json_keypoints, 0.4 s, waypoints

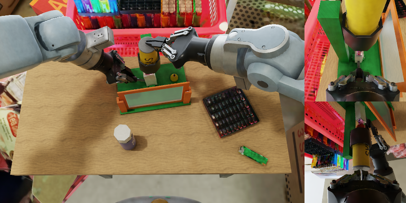R 496 2 772, 44 75 -49, -86 51 0, 4. L 491 60 584, 6 -45 -89, -99 -12 0, 16. Camera 136 -29 1364, 34 4 -94, -1 -100 -4
{"right": {"points": [443.6, -88.2, 830.5, 506.8, -3.9, 771.9, 486.1, 8.2, 772.0]}, "left": {"points": [483.4, 114.2, 691.0, 472.7, 57.6, 584.2, 508.5, 62.0, 584.4]}}

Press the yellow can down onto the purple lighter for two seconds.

{"right": {"points": [444.1, -87.4, 835.1, 506.5, -3.2, 775.4, 485.9, 8.8, 775.5]}, "left": {"points": [478.1, 154.8, 649.8, 472.0, 73.2, 560.5, 504.6, 77.5, 560.3]}}
